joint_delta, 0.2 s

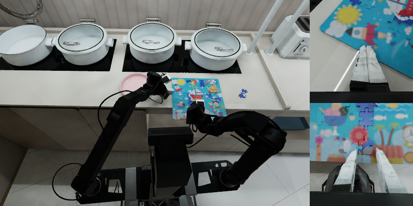R joints 37 98 -34 -11 -27 34, 301 -194 26, 69 -3 -73, -8 -100 -3, 34. L joints -36 152 -118 -1 -27 17, 489 -102 14, 36 -79 -50, -91 -41 -1, 0. Camera -113 44 809, 54 -4 -84, -6 -100 0

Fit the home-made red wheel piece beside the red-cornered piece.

R500500501499500500499
